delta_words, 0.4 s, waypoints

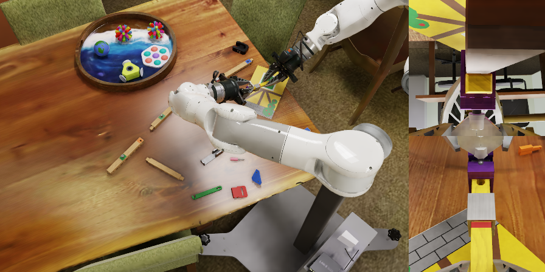R 231 1126 907, -72 59 -36, -48 -4 88, 12. L 163 1087 868, 77 39 50, -52 -6 85, 27. Camera 1204, 0 86 51, 100 0 0

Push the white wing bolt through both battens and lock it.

R right 1 up 1 near 4 tipaway 0 close 12 L right 2 near 6 tipaway 2 ccw 16 close 27
